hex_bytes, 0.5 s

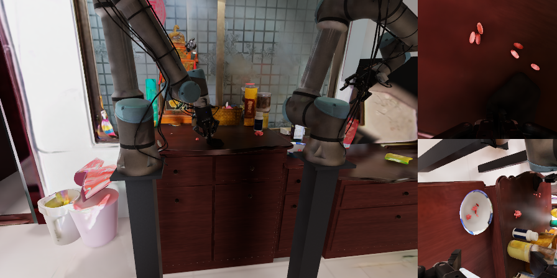R 725 121 1140, -74 67 6, -67 -74 6, 88. L 5 306 955, 20 98 9, 89 -22 39, 9. Camera 445, 0 30 95, 100 -1 0

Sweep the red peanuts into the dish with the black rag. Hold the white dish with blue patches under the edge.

80080080080080080000088569E7B87FC7ED855FF9
